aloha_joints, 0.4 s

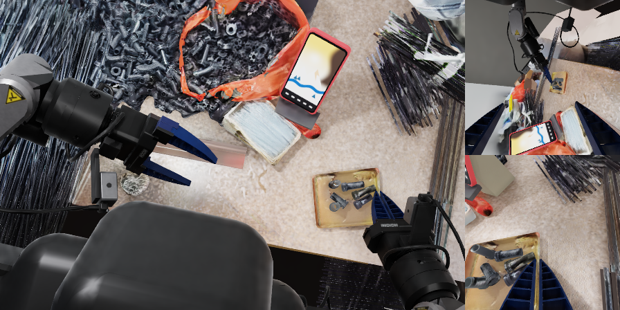R joints 46 -45 -10 -128 105 -28 65, 254 -318 15, 71 29 -64, 21 -96 -21, 4. L joints -16 52 -13 -127 -65 -67 40, 221 12 210, -19 -93 -33, -30 37 -88, 102. Camera 122 -65 1032, 15 3 -99, 20 -98 0
[-0.286, 0.904, -0.235, -2.212, -1.143, -1.168, 0.694, 0.99, 0.805, -0.778, -0.182, -2.240, 1.837, -0.485, 1.134, 0.04]

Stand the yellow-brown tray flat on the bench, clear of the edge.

[-0.286, 0.904, -0.235, -2.212, -1.143, -1.168, 0.694, 1.00, 0.805, -0.787, -0.182, -2.230, 1.818, -0.482, 1.116, 0.19]
